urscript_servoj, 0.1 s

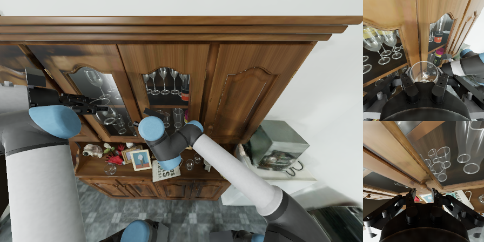R joints -130 -76 68 -129 -101 52, 406 312 548, 62 43 -66, 6 -86 -50, 45. L joints -151 -109 71 -89 -141 45, 328 419 747, 71 -50 -50, -57 -82 0, 66. Camera 17 81 960, 75 6 -66, 8 -100 0
servoj([-2.2689, -1.3309, 1.1877, -2.2548, -1.7698, 0.9068]) # right
rq_move(120) # right
servoj([-2.6433, -1.9083, 1.2467, -1.5606, -2.4579, 0.7925]) # left
rq_move(58) # left

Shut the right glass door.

servoj([-2.2787, -1.2896, 1.1865, -2.2962, -1.7626, 0.9000]) # right
rq_move(140) # right
rq_move(178) # left
